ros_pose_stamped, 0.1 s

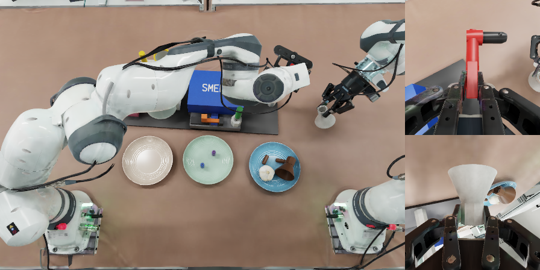R 350 -426 117, -46 59 -66, -89 -25 39, 36. L 428 -255 224, 55 -37 -75, -56 -83 0, 14. Camera -81 26 1034, 34 1 -94, 0 -100 -1
right_pose: {position: {x: 0.3502, y: -0.4262, z: 0.1169}, orientation: {x: -0.679, y: 0.609, z: 0.404, w: 0.075}}
right_gripper: {position: 0.0361}
left_pose: {position: {x: 0.4283, y: -0.2547, z: 0.2236}, orientation: {x: 0.894, y: -0.273, z: 0.340, w: 0.104}}
left_gripper: {position: 0.0145}

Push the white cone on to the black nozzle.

right_pose: {position: {x: 0.3735, y: -0.4276, z: 0.1262}, orientation: {x: -0.650, y: 0.662, z: 0.372, w: -0.042}}
right_gripper: {position: 0.0004}
left_pose: {position: {x: 0.4284, y: -0.2547, z: 0.2236}, orientation: {x: 0.894, y: -0.273, z: 0.340, w: 0.104}}
left_gripper: {position: 0.0002}
